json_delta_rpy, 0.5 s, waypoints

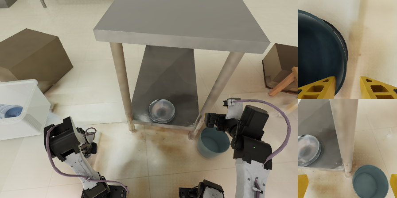R 272 -279 491, 82 -1 -57, -1 -100 0, 94. L 247 391 86, 21 10 -97, 14 -99 -7, 27. Camera -75 19 1036, 62 2 -79, 3 -100 0

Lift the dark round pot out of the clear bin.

{"right": {"position": {"x": 0.0, "y": 0.0, "z": 0.1}}, "left": {"position": {"x": 16.8, "y": 7.6, "z": -10.9}, "rotation": {"roll": 0.6, "pitch": -1.0, "yaw": 0.2}}}
